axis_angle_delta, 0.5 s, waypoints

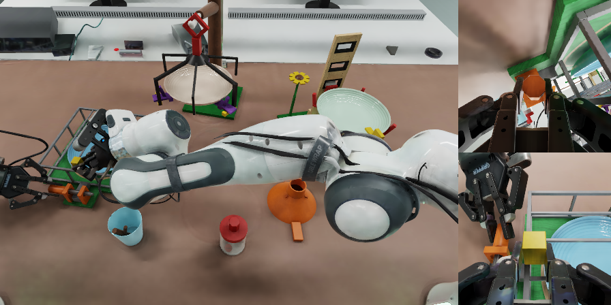R 359 368 96, 14 81 -58, 99 -17 0, 22. L 316 443 45, 10 -83 -55, 90 -16 40, 22. Camera -134 6 728, 65 -4 -76, -2 -100 3

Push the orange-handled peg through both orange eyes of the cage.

right position: -0.2 -0.1 -0.7; rotation: -0.89 -0.39 -0.23 0.4; gripper: 0.0
left position: -0.3 -0.7 0.2; rotation: 0.44 -0.86 0.26 1.5; gripper: 0.0
